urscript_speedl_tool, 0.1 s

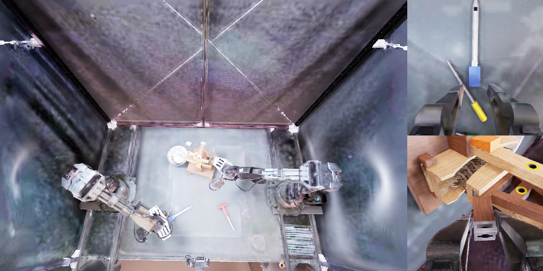R 63 1002 331, -56 65 51, -68 -72 18, 22. L -162 1087 36, 15 98 12, 52 2 -86, 32. Camera 1142, 1 91 42, 100 -1 0

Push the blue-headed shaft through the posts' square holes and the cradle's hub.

speedl(in_tool([0.000, 0.000, 0.000, 0.00, 0.00, 0.00]), a=5) # right
rq_move(217) # right
speedl(in_tool([0.000, 0.000, 0.000, 0.00, 0.00, 0.00]), a=5) # left
rq_move(127) # left
